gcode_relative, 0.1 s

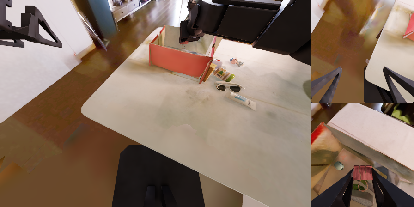R 742 -128 76, 60 10 -80, 16 -99 -1, 40. L 477 333 195, 51 0 -86, 1 -100 0, 99. Base. Camera 217 26 328, 50 -1 -87, 0 -100 1

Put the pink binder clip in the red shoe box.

T1 G91 G1 X2.6 Y-2.3 Z-1.7 A-0.9 B-0.8 C0.2 S0.0
